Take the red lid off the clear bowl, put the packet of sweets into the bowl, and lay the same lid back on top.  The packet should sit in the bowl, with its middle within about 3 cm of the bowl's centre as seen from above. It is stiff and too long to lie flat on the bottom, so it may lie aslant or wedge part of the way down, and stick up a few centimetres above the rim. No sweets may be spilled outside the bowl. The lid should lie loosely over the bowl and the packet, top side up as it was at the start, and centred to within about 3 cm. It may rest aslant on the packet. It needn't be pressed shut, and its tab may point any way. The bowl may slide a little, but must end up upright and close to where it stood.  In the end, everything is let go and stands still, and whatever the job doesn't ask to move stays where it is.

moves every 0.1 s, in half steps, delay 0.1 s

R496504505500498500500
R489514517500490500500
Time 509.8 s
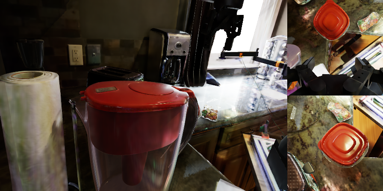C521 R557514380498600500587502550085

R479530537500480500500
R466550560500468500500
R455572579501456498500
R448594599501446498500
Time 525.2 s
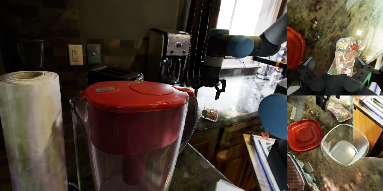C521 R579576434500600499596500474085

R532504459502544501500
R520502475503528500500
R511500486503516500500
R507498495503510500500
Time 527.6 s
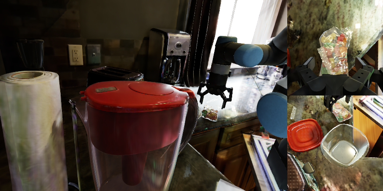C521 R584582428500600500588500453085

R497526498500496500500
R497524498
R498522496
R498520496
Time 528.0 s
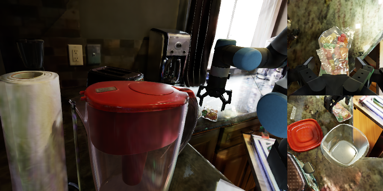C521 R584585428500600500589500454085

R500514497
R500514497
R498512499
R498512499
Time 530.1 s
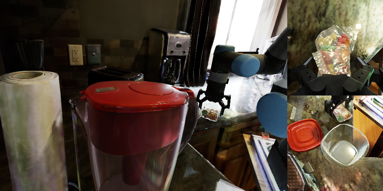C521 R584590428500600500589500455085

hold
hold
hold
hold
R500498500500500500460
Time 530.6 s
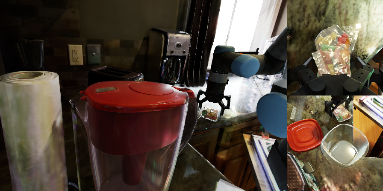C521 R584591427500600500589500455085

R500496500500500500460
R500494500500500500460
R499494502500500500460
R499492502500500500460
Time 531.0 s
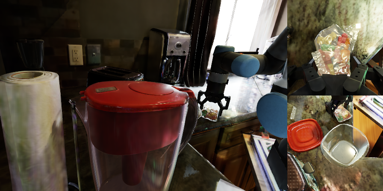C521 R584591427500600500589500455069

R499490502500500500460
R499478502500500500460
R500468500500500500460
R500464500
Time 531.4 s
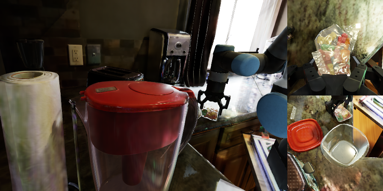C521 R584590427500600500589500455067

R502458501
R500454503
R500452503
R500450503
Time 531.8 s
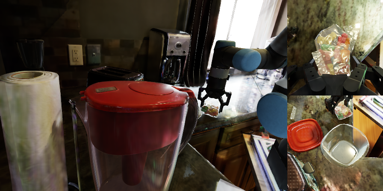C521 R584585427500600499589500455067

R500458503
R500458500
R500456500
R500454500
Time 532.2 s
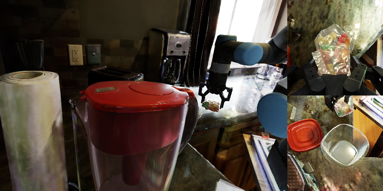C521 R584580427500600499589499455067

R502450501
R500458503
R500458503
R500456503
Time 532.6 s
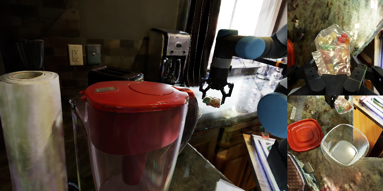C521 R584575427500600499589499455067

R500454503
R500452500
R500464500
R500474500
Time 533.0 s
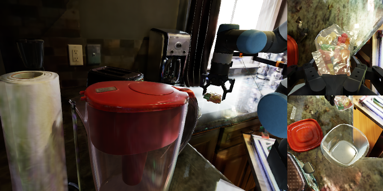C521 R584570427500600499589499455067

R502484501
R502490501
R500494503
R500496503
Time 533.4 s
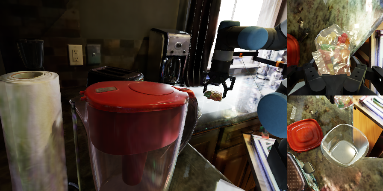C521 R584568427500600499589500455067

hold
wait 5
R497500498502498501490
R487498497503488502490
R472496493507474508490
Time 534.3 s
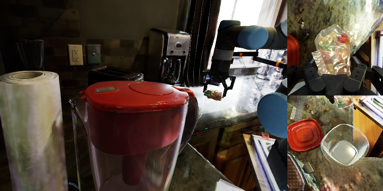C521 R584567428500600500589500455067

R454494487510458510490
R434492481514440514490
R417488473519424518490
R400482465522408520490
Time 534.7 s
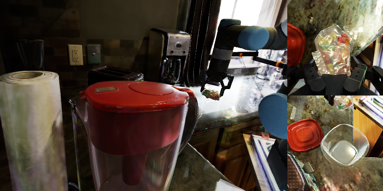C521 R579566427496600503595505470067

R389478456528396522490
R381472444533386523490
R377468436538380523490
R376464428541376522490
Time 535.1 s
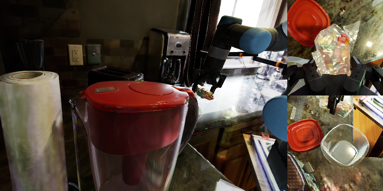C521 R566563423484598510598515511067

R378460419544376522490
R384458414547378522490
R393458410548384520490
R403458410546392519490
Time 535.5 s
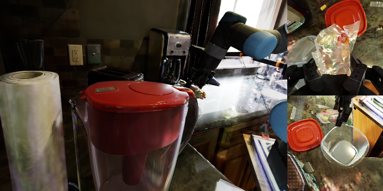C521 R552558414468594515578517561067

R416460413545402518490
R428464420539416515490
R444472433533430513490
R460480448524450509490
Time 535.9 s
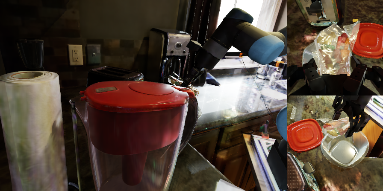C521 R541553404455588516545507589067

R474488465516468505490
R486494479509482502490
R493498487504490501490
R497502490
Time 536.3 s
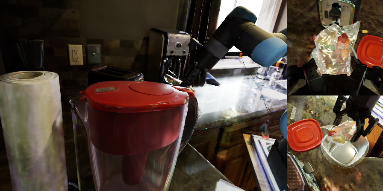C521 R537551400450585515530501595067

R498502493
R499502494
R501502496
hold
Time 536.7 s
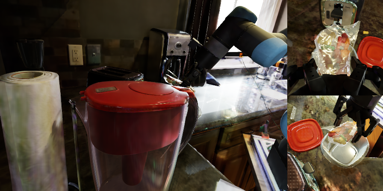C521 R537551399449585515528500596067

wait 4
R499512502
R500524500
R500536500
R498544499
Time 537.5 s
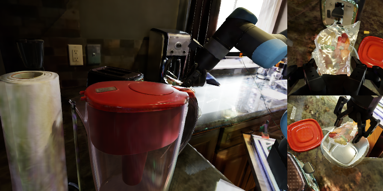C521 R537552399449585515528500596067

R498542499
R498544499
R498544499
R500548500
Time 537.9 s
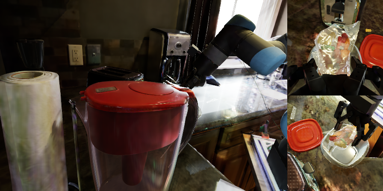C521 R537557399449585515528500596067

R501550498
R501550498
R501550498
R500550500
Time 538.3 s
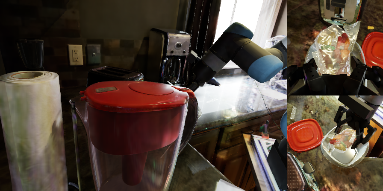C521 R537563399449585515528500596067

R500552500
R500552500
R500552500
R500552500
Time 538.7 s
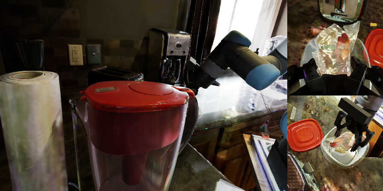C521 R537568399449585515528500596067

R501552498
R501552498
R501544498
R500536500
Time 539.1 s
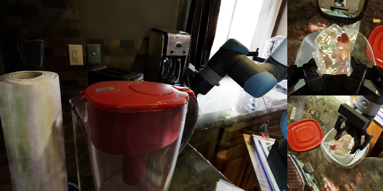C521 R537574399449585515528500596067

R500528500
R500520500
R500514500
R500510500500500500514
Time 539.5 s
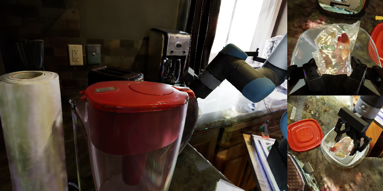C521 R537578399449585515528500596067

R501506498500500500513
R501504498500500500513
R501504498500500500513
R500502500500500500508
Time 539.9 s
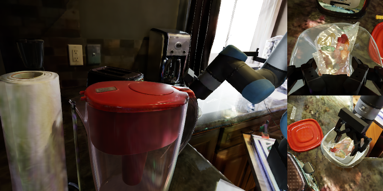C521 R537578398449585515528500596076

hold
hold
hold
hold
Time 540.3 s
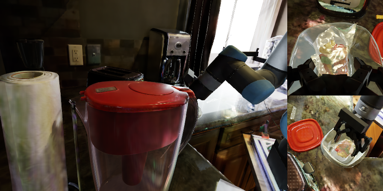C521 R537579398449585515528500596080

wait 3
R506488499
R510478497
R512470497
R517464495
R518458496
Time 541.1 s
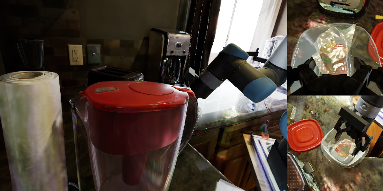C521 R537577398449585515528500596080

R519456495
R517456495
R515454497
R512454497
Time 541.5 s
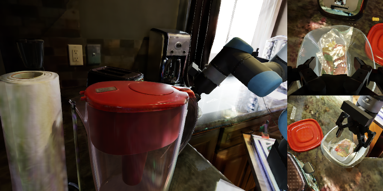C521 R539572398449585515528500596080

R510452497
R508452499
R506450499
R504450501
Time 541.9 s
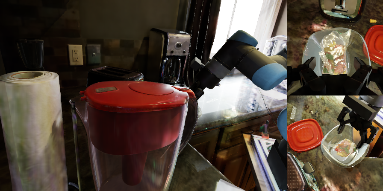C521 R541567397449585515528500596080

R502448501
R500454503
R500466503
R500476503
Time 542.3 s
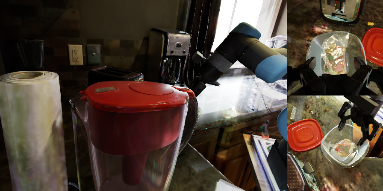C521 R541561397449585514528500596080

R500486503
R499490502
R498494503
R498494503
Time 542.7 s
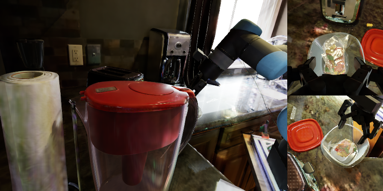C521 R541559397449585515528500596080

R498496503
hold
hold
hold
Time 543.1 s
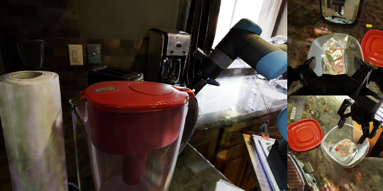C521 R541559397449585515528500596080

hold
R500502516498504496500
R499506556491512488500
R501516615483524476500
R504530679476538463500
R513548735468548450500
R516544696472540458500
